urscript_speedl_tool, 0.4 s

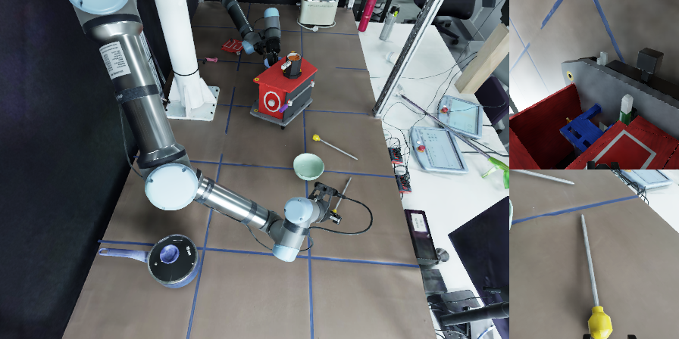R 299 950 457, 55 77 34, 74 -25 -62, 35. L 112 863 1194, 7 56 -83, 48 71 52, 16. Camera 1024, 1 82 57, 100 -1 0

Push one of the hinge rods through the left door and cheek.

speedl(in_tool([-0.009, -0.005, -0.001, 0.01, -0.01, -0.17]), a=5) # right
rq_move(153) # right
speedl(in_tool([0.000, 0.000, 0.000, 0.00, 0.00, 0.00]), a=5) # left
rq_move(255) # left
